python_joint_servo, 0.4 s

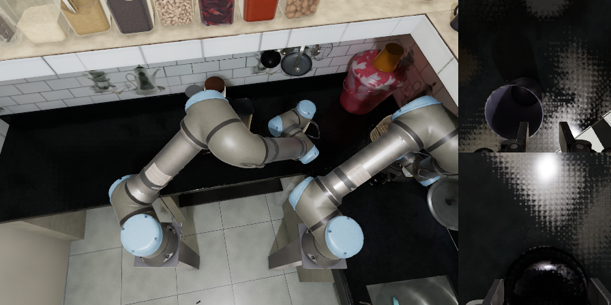R joints 32 -31 94 -135 -100 153, 369 -736 17, -32 19 -93, 50 87 1, 82. L joints 30 -37 77 -126 -85 -28, 499 -235 161, 5 7 -100, -53 -85 -8, 33. Camera -126 43 1276, 46 0 -89, 1 -100 0
right.servo_j([0.551, -0.538, 1.633, -2.355, -1.748, 2.669])
right.gripper.move(0.082)
left.servo_j([0.530, -0.649, 1.350, -2.206, -1.491, -0.486])
left.gripper.move(0.033)

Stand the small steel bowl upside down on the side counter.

right.servo_j([0.550, -0.535, 1.633, -2.356, -1.748, 2.667])
right.gripper.move(0.046)
left.servo_j([0.531, -0.648, 1.351, -2.207, -1.490, -0.487])
